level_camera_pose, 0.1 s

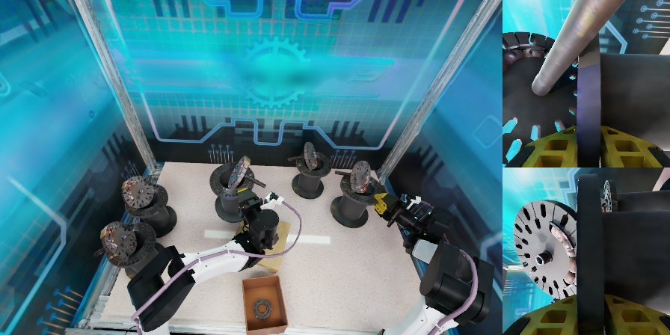R 456 685 489, -63 1 77, -2 100 -3, 13. L -26 615 459, -45 -1 90, 2 100 2, 13. Camera 895, 1 73 68, 100 -1 0
R614671372437501577498600497013 L493654365455499590502600502013

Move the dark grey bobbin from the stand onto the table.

R618679374437502578497600496000 L501659353463501593497600498000
